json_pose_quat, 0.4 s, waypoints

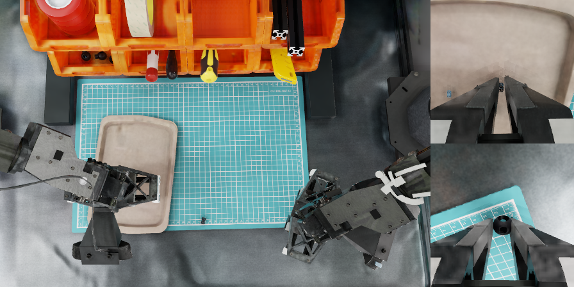R -171 -188 22, 2 -3 -100, -92 39 -3, 13. L -117 139 25, -1 -3 -100, 4 100 -3, 2. Camera -176 -5 800, 18 -4 -98, -3 -100 3
{"right": {"position": [-0.171, -0.188, 0.022], "rotation": [0.000, -0.552, 0.834, -0.017], "gripper": 0.013}, "left": {"position": [-0.117, 0.139, 0.025], "rotation": [0.007, -0.018, -1.000, 0.017], "gripper": 0.002}}

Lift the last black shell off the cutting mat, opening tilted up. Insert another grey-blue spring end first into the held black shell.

{"right": {"position": [-0.174, -0.182, 0.039], "rotation": [0.002, -0.180, 0.984, -0.002], "gripper": 0.000}, "left": {"position": [-0.111, 0.120, 0.054], "rotation": [0.066, 0.083, -0.982, 0.153], "gripper": 0.000}}
